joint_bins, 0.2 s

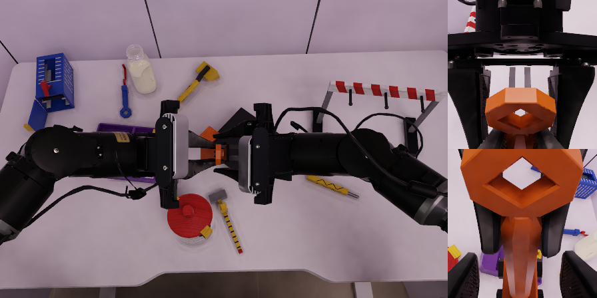R joints 37 81 -62 56 34 -104, 253 21 308, 27 82 -50, 90 -3 45, 45. L joints -28 72 -64 -51 51 98, 235 32 343, 23 -83 -51, -89 3 -45, 14. Camera -6 7 850, 44 2 -90, -1 -100 -3

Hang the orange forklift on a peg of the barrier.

128 128 128 128 128 128 111 128 128 128 128 128 128 0
